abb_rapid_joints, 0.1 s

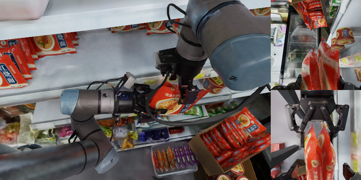R joints 100 -105 101 -86 -89 89, 347 -101 93, 0 2 -100, 98 21 0, 88. L joints 41 -88 143 -216 -118 10, 333 -59 40, 20 -94 -28, 98 21 -1, 66. Camera 73 1 511, 54 7 -84, 6 -100 -4
T_ROB_R: MoveAbsJ [100.3,-105.2,101.5,-86.2,-88.5,89.2], vmax, fine, tool0;
T_ROB_R: g_MoveTo 87.5;
T_ROB_L: MoveAbsJ [41.0,-87.6,143.3,-216.2,-117.8,9.7], vmax, fine, tool0;
T_ROB_L: g_MoveTo 66.2;

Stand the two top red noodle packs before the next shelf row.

T_ROB_R: MoveAbsJ [89.8,-107.0,98.4,-79.0,-78.6,78.4], vmax, fine, tool0;
T_ROB_R: g_MoveTo 87.6;
T_ROB_L: MoveAbsJ [40.9,-86.3,143.3,-220.7,-117.8,8.1], vmax, fine, tool0;
T_ROB_L: g_MoveTo 27.1;
